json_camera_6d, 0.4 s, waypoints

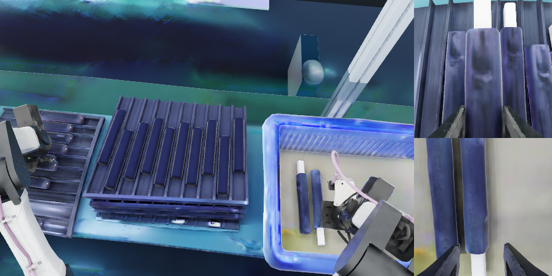R 338 207 941, -1 15 99, 100 9 0, 37. L -548 64 1014, -64 28 71, 13 -88 46, 30. Camera 1051, 2 -46 -89
{"right": {"position": [0.338, 0.207, 0.941], "rotation": [0.092, -0.985, 0.149, 0.996, 0.092, -0.005], "gripper": 0.037}, "left": {"position": [-0.548, 0.064, 1.014], "rotation": [-0.755, -0.388, -0.528, 0.127, -0.877, 0.463], "gripper": 0.030}}

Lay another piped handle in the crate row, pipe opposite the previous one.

{"right": {"position": [0.338, 0.199, 0.925], "rotation": [0.066, -0.987, 0.147, 0.998, 0.066, -0.005], "gripper": 0.036}, "left": {"position": [-0.548, 0.064, 1.014], "rotation": [-0.758, -0.388, -0.524, 0.129, -0.877, 0.463], "gripper": 0.000}}
